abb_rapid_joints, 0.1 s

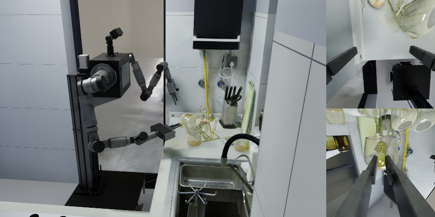R joints 105 -74 -128 -83 -21 -12 -137, 443 -54 173, 75 66 9, -66 75 2, 13. L joints -109 -85 107 -133 -9 132 -22, 396 391 183, 30 -2 -95, -2 -100 2, 92. Camera 514 -1778 916, -10 93 -34, 99 10 0
T_ROB_R: MoveAbsJ [105.2,-73.8,-127.7,-82.9,-20.5,-12.5,-136.6], vmax, fine, tool0;
T_ROB_R: g_MoveTo 13.4;
T_ROB_L: MoveAbsJ [-108.7,-84.9,106.6,-133.0,-8.7,132.3,-21.6], vmax, fine, tool0;
T_ROB_L: g_MoveTo 92.0;

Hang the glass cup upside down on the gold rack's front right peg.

T_ROB_R: MoveAbsJ [107.8,-76.1,-128.5,-79.4,-21.0,-12.7,-136.4], vmax, fine, tool0;
T_ROB_R: g_MoveTo 0.0;
